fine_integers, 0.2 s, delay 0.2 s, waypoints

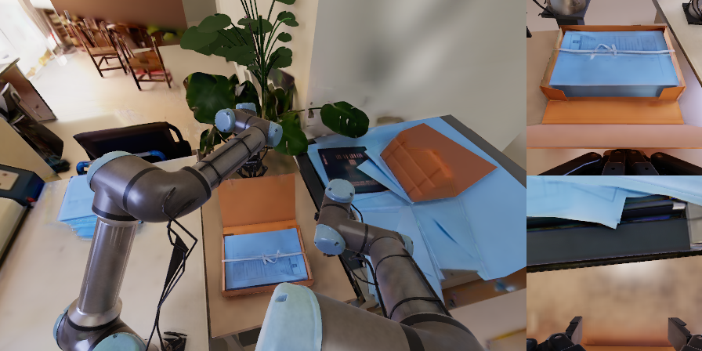R 347 -274 75, 0 0 -100, -100 -10 0, 88. L 560 -25 148, -57 -5 -82, -9 100 0, 0. Camera -54 -67 898, 67 0 -74, -2 -100 -2
34685,-27394,7491,23274,-21066,-23,8760,55963,-2534,14827,1134,-25292,388,0

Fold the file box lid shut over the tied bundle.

34707,-27454,7501,23255,-21110,2,8760,52265,-3013,15346,1176,-25243,378,0
